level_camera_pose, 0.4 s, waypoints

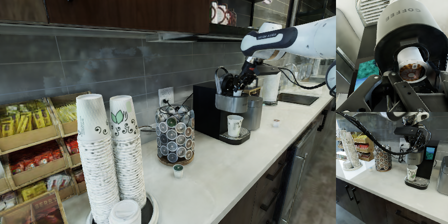R 390 201 940, -20 91 37, -91 -2 -42, 44. Camera 524, -1 32 95, 100 4 0
R598550485480591537409498458044

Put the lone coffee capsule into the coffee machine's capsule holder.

R597554485481591537410498457004
